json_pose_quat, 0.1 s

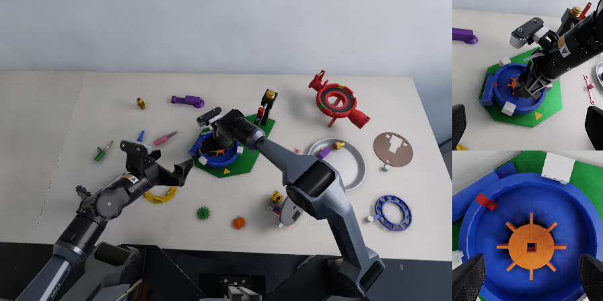R 376 65 67, 19 16 -97, 58 -81 -2, 79. L 246 178 236, 71 -45 -54, -34 -89 30, 100. Camera -17 24 871, 42 2 -91, 5 -100 0
{"right": {"position": [0.376, 0.065, 0.067], "rotation": [0.047, -0.945, -0.303, -0.116], "gripper": 0.079}, "left": {"position": [0.246, 0.178, 0.236], "rotation": [0.212, 0.873, -0.088, 0.430], "gripper": 0.100}}

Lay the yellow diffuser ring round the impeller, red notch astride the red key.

{"right": {"position": [0.375, 0.064, 0.070], "rotation": [0.048, -0.945, -0.303, -0.111]}}
